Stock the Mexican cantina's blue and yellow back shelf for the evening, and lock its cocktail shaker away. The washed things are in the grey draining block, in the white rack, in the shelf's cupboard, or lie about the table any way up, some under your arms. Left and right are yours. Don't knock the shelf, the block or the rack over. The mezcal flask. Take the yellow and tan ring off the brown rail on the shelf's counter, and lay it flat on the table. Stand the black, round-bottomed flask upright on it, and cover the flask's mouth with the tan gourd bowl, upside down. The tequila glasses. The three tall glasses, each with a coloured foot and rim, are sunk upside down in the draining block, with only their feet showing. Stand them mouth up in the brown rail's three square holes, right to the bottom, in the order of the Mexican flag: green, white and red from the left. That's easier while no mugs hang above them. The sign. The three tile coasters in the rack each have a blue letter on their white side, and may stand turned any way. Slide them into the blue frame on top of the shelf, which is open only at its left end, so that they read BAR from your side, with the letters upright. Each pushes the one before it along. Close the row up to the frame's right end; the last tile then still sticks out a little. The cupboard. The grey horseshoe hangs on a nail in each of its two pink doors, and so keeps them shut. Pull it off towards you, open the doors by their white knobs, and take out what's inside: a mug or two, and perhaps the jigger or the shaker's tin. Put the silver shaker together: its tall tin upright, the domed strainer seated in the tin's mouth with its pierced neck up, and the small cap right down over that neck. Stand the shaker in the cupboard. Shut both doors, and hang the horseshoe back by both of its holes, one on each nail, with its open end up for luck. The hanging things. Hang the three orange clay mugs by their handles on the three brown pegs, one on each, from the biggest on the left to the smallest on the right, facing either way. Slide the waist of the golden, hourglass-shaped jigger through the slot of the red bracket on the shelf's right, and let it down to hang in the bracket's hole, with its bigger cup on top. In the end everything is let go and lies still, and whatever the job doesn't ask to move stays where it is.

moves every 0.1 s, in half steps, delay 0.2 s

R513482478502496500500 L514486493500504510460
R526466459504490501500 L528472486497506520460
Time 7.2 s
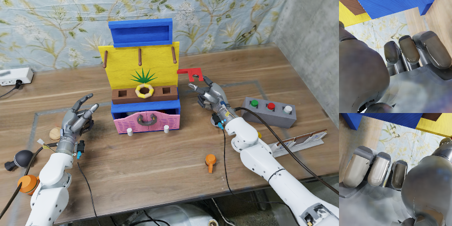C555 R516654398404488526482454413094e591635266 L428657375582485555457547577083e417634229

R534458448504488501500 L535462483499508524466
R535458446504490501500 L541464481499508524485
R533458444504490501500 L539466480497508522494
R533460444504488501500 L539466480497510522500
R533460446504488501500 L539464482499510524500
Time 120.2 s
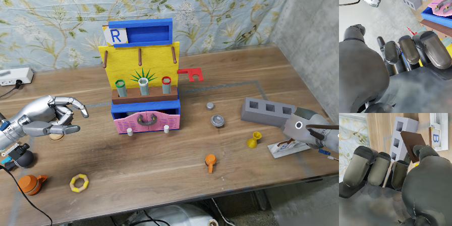C555 R597646340553571546562505422006e631595216 L443608324595516472527512596029e403624220

R446452469504474501496 L520508511503508507500
R467466482504484499496 L513504507503506505500
R468468480502484498496 L513506505503506505500
R455462473502478500496 L517508508505506505500e488486518
R444452469504472501496 L521508509505508507500e487482522
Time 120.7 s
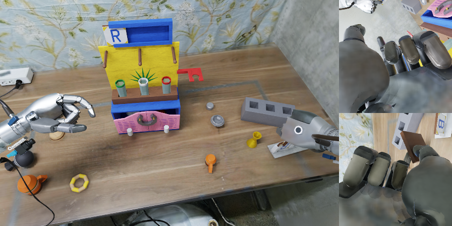C555 R587639334544571555574506433006e631593214 L446609325592520467531511594029e402623224

R469468483502482498496 L513506505501506506500
R469468483502484498496 L513506505503506505500
R456462476504478501496e501500504 L515508507505508507500
R444454469504472501496 L521510509505510507500
R467468482504484499496 L513504507503506505500e488484516
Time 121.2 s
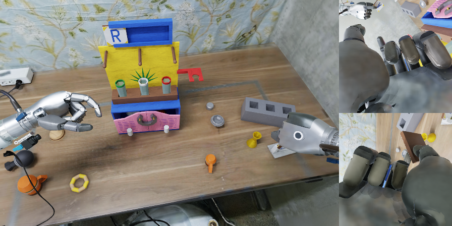C555 R576630327532571563585508448006e632590213 L450611327589525462537510593029e401621229

R464470486504482499496 L515504507503506505500e486482515
R449468480502476500496 L517510508503508507500
R443464479504474501496 L521510507503508507500
R440470482504472499496 L521510509505508507500
R432476484504468501496 L522508509506510508500
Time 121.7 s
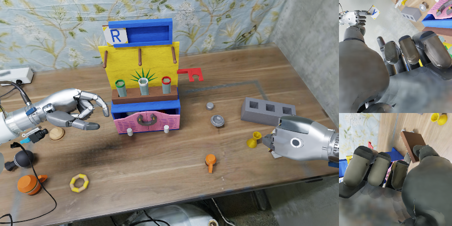C555 R566622322519570569593510465006e633589217 L454613328585530457542510590029e400618234

R441482489504472501496 L521506509505508507500e493482529
R444490495504474501496 L520506511505508507500e489478528
R431492495504470501496 L520512511504510509500
R440496494502474500496 L521510509503510507500
R440502501502474502496 L521508509503510507500
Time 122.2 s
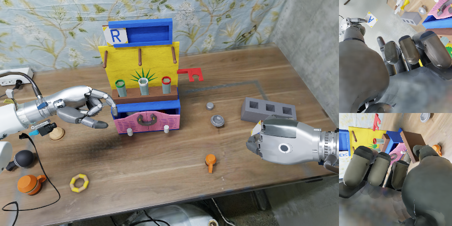C555 R550618319500568574599511490006e635587227 L459615330580537452548509587029e400616241

R431506507502472502496 L521510509505510507500e499482531
R436506502502474502496 L519508508505508507500e494478525
R436508502502474500496 L519510508504508509500
R431510507502472502496 L521510509504510509500
R437510504502474502496 L519506508505508507500
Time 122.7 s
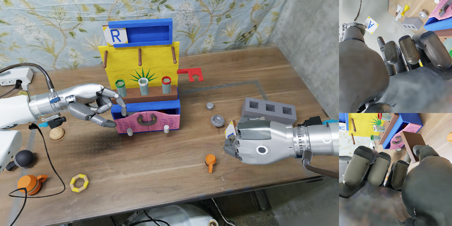C555 R535619320483566573599512512006e635583241 L463617332574543448554510584029e401613248

R437512504500474502496 L518506510505508507500
R429512504502470500496 L521510509505510507500e501476533
R439510505502474500496 L521508509505508505500e497474530
R440512503500474500496e478468569 L519512508504508509500
R433514507502472500496e474496588 L521512509504510509500
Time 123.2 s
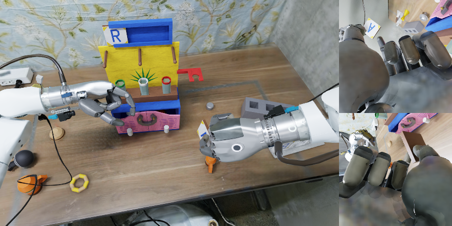C555 R517622322463564567592513538006e632576258 L468619334566549444560510579029e404610256

R440512509502476500496 L521508509505510507500
R430508511503470503496e463564606 L519506508505508507500
R416508507504464501496e441602624 L519508508505508507500e503474530
R405506503503460503496e424614632 L517506508505508507500e502470529
R409500495504464501496e426592616 L509508504501506506500
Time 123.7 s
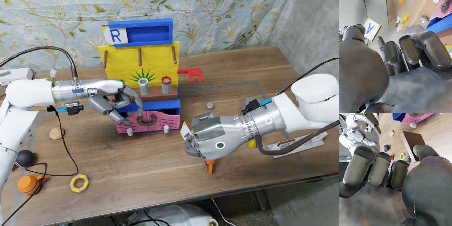C555 R510625325454563563586513549006e626581273 L473621336559555441565511575029e406607262

R410496492504466501496e424566606 L507508504501504504500
R430496492502472500496 L509506504503504503500
R457498498500482500496 L509504504503504503500e500480516
R473500500500490500496 L507504504502504502500e496476516
R480500499500492500496 L504506501501504504500
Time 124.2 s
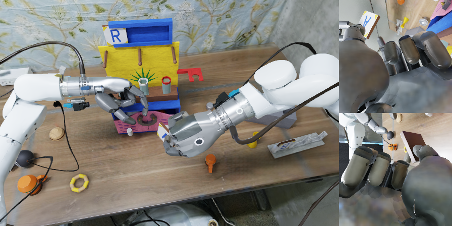C555 R495626324442562553574513566006e615594288 L476622337556557440568511573029e407603266

R484502500500492500496 L504506501
R485502501500492500496 L506502501502502502500
R484502498500494500496 L506504501
R484502500500494500496 L506504501501504504500
R490502500e496490509 L503502503e498480510
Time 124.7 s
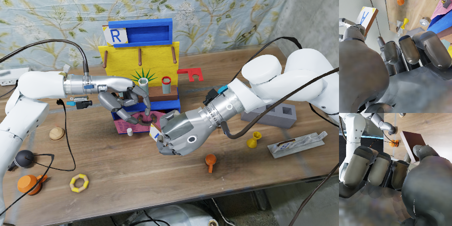C555 R490626325439561550570513570006e611595293 L477623338553558439569513572029e407601269

Re503488503 Le494482507
L498504500
L498504498
hold
hold
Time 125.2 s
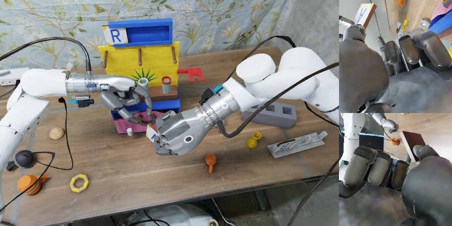C555 R490626325438562549569513571006e610594294 L477623338552559438569513571029e407599269

hold
L509512488502498498500
L515520479502496498500
L514522474500496498500
L513518478
L512514482502498498500
L511512486
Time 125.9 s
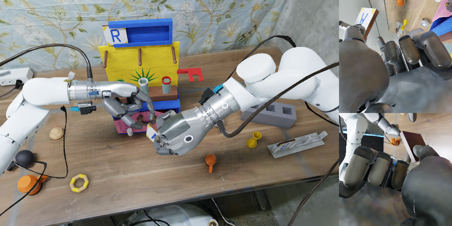C555 R490626325438562549569513571006e610594294 L479627334554560441567511573029e404601265

L507510487
L506508493
L506508493
L508508492
L508510492
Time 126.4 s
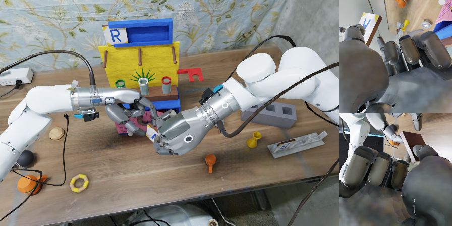C555 R490626325438562549569513571006e610594294 L482629332555560442567510574029e402603262

L503508495
L500504498
hold
hold
hold
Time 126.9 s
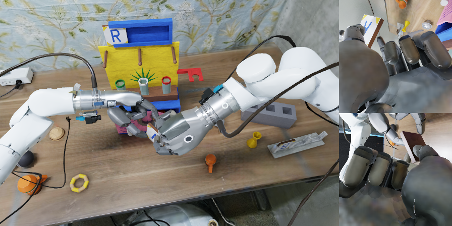C555 R490626325438562549569513571006e610594294 L482630331555560442567510574029e402603261

L500502500500498500469
L500502500500498500469
L500502498500500500494
hold
hold
hold
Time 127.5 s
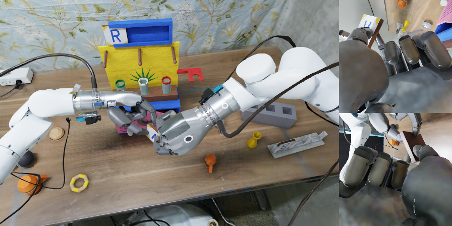C555 R490626325438562549569513571006e611594294 L482630331556560442566510574006e402603261

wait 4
R500500500500500500522
R500498500500500500522
R515486489500500500515
R530472478 L500496502
R552474481502510500500 L500496502
R565480486500522498500
R549494493500518498500
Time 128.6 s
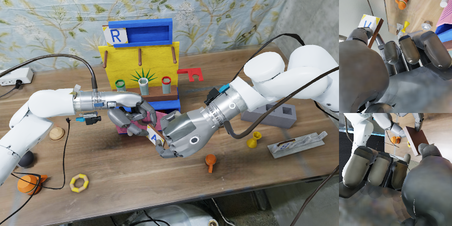C555 R496621321440562551572514568023e617589288 L482631331555560442567510574006e401603260

R541504501500516498500 L482476514501492496497
R543510502498522498500e534482442 L465456527503484495497
R550512505499526496500e532492433 L453446534505480495497
R551512501497526497500 L456446533506480493497
R552512504498528498500 L456448533506480493497
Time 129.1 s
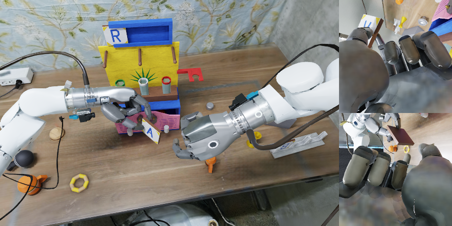C555 R507622321451563561584513553023e626586274 L476623336563559449559506581006e398601257

R553512502498528498500e505576444 L454450530506482493497
R551510499496528499500e502578447 L456450533503480495497
R549506501498526502500 L457452537503478495497
R551506503498526500500 L457452537503478495497
R551508501496528499500e511516441 L456454539503476495497
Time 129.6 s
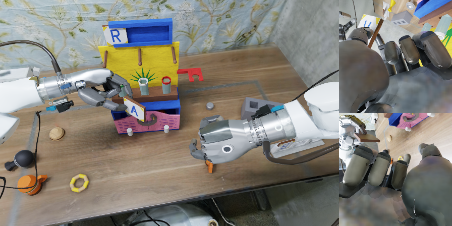C555 R520624322468565569594513532023e629595260 L465610344574557464544501590006e393596252

R552510504498528498500e512506439 L457456544503474495497
R551510503498528498500 L460462542501476496497
R552512504497528497500 L462464542499474496497
R556514505497530497500 L460464548501472496497
R551512503498526500500 L466468539501476496497
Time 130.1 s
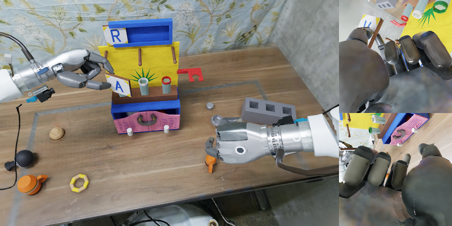C555 R531626323484566573599512510023e630599248 L455602354581554480525498597006e389593247

R547514502498524500500e507496444 L466476541498478498497
R548518505496526499500e507490444 L460478548498478498497
R549520503497528497500 L459474552500478498497
R548522505497526497500 L456478556500480498497
R546522506496526499500 L454486557500484498497
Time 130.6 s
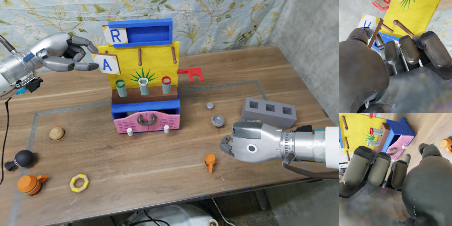C555 R544630325505568573598510484023e631601235 L445595368586552498503499600006e388590247

R547524509496526499500 L452492559498486498497
R545526508496526499500 L451498561498488498497
R545530510498528500500 L451504561498490500497
R544532512498528500500 L453506561498492500497
R544540512496528499500 L473502553
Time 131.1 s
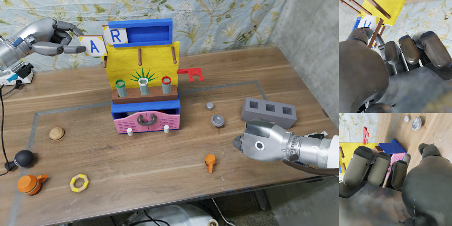C555 R556635329523569569592509461023e629604226 L434595382586551506493500600006e392590255

R549546517494530499500 L496500544500496498497
R538540513494524501500 L507500530
R538542515496524501500 L503502515
R547548519496530499500 L499498506
R540546513496526501500
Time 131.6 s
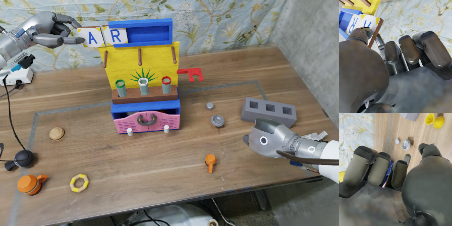C555 R566643333537569562582507443023e626607221 L433595389586550508491500600006e396590263

R538546515496526501500
R545550520496530501500
R539546517496526501500
R537546517496524501500
R545548520496528499500
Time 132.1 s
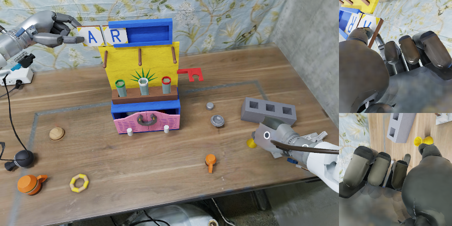C555 R578653338551570549565505424023e623613220 L432595390586550508491500600006e396589263

R539544517496526499500
R535546516496526501500
R539546519496526501500
R537544519496524501500
R520528511498514502500
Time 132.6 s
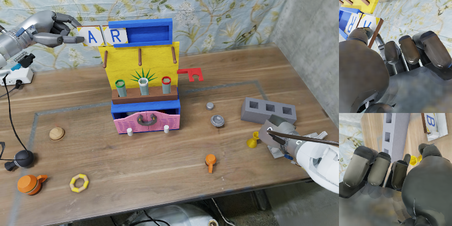C555 R589663343562570534546503411023e619618222 L432595390586550508491500600006e396589263

R517522508498512502500
R519522508498514500500
R521524509498512500500
R513522505498510502500
R513518505498508500500
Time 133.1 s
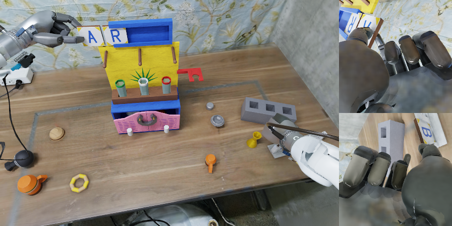C555 R594668346566571526535502406023e616622225 L433595390586550508491500600006e396589263

R511514505498508500500
R512514503498508500500
R512514503498508500500
R510516502498506500500
R506512501
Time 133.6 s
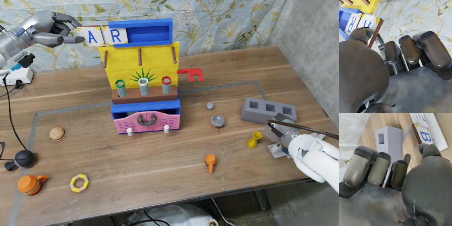C555 R597671347568570521529501404023e615624227 L433595390586550508491500600006e396589263

R504508501
R502504500
R500504498
R500504498
R500504498
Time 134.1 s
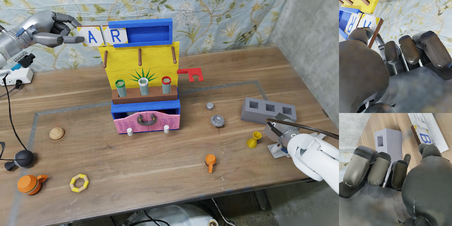C555 R598672348568570520528500404023e614624228 L433595390586550508491500600006e396590263

R500504498
R500504498
R500504498
R500504498
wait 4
L500502498502498490497
L501504496503496480497
L499510494501494476497
L499512494501494476497
L503508495503496480497
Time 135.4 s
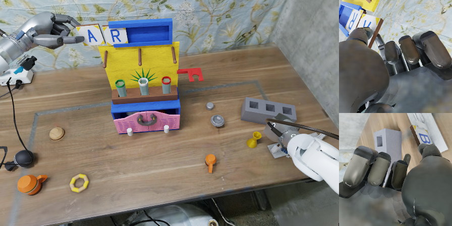C555 R598672348568570520527500404023e614624228 L433595389591540511488500599006e397593262

L505506497502496484497
L513502499502498490497
L515500499
L513500499
L510500500
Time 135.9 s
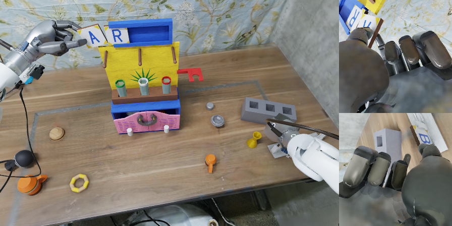C555 R598673348568570520527500404023e614624228 L435596389595529514486500599006e397597259

L510502500
L510504500
L512504501
L512504501
L510504500
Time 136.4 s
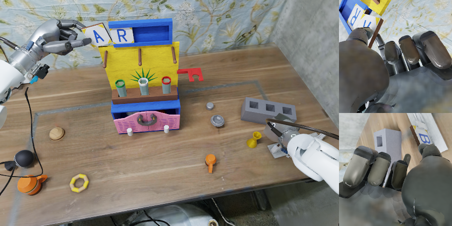C555 R598673348568570520527500404023e614624228 L438596389595529514486499599006e397598259

L504504499
L498504500
L499504504
L499504506499500504497
L501502504498500518497
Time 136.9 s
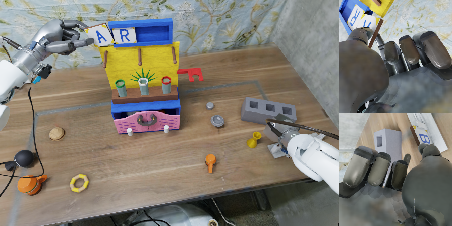C555 R598673348568570520527500404023e614624228 L439596390595529514486500599006e397597259

L503498503497500530497
L502498500497500520497
L500498500499500506497
L506502499499500506497
L510498500500500508497
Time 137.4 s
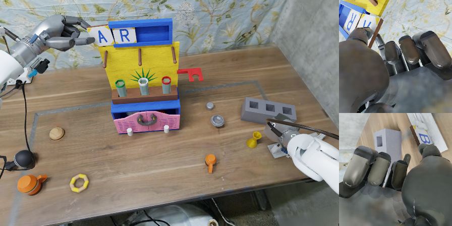C555 R598673348568570520527500404023e614624228 L440596390590542513486499599006e395593259

L514496501500500510497
L510498500498500508497
L510498500499500506497
L512498501499500506497
L515498499
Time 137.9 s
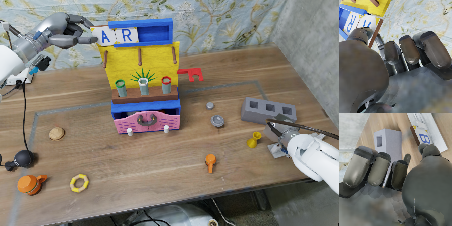C555 R598673348568570520527500404023e614624228 L442595391587548513486499599006e394592259

L515498499
L514500501
L508500500
L510500500
L514500501
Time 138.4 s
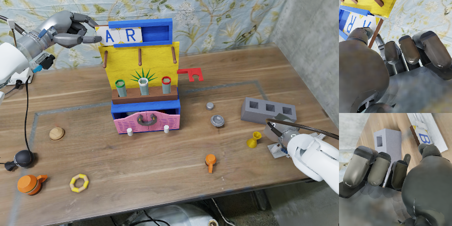C555 R598673348568570520527500404023e614624228 L445595391586550513486499599006e394591259

L510500500
L510500500
L512500501
L512500501
L512500501
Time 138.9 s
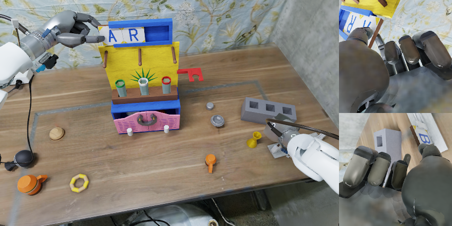C555 R598673348568570520527500404023e614624228 L448595391586550513486499599006e394592259

L514502501
L510500500
L504500499
hold
hold
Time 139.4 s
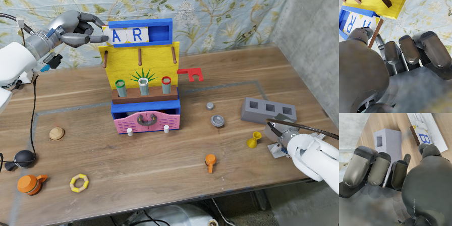C555 R598673348568570520527500404023e614624227 L450595391586550513486499599006e395592259

hold
R514516501500500502507 L500500500500502500521
R526530504502500502507 L500500500500502500521
R536536502 L488494499500500500514
R531532501 L478488497
R520520501 L480488499
R514510501 L480486499
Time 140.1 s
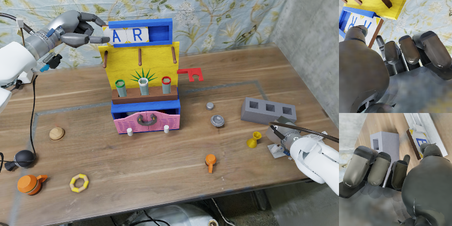C555 R602679349567571520528501404029e614624226 L449595391586550512487499599022e395591259

R508504502 L480486497
R507502504 L478486499
R505502503 L480486499
R505502503 L484488498
R505500503 L484488500
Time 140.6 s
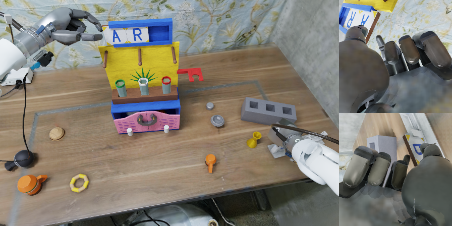C555 R604681348567571520528500404029e614624225 L445592390586550512486499599022e394590258

R505500503 L484490500
R505500503 L484490500
R505500503 L490494500
R503498503 L494496501
R502496502
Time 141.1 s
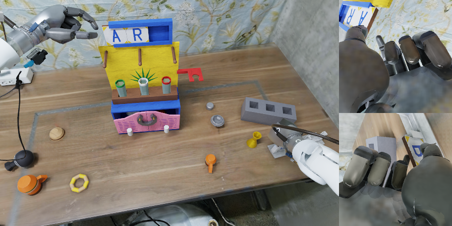C555 R605682349567571520528501404029e614624225 L442591390586550512486499599022e393589258

R502496502
R502496502
R502496502
R502496502
R502496502
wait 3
R500500500500500500469
R498500500500500500469
R498500500500500500493
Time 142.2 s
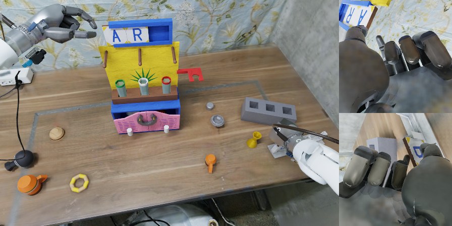C555 R605681349568571520527501404007e615624225 L441590390586550512486499599022e393590258

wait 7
R500476500 L503518486491498488509
R500450500 L506534473483496476509
R503428505 L505554458480494471505
R503420505 L507556450482494469500
R505442505 L506540464488496481500
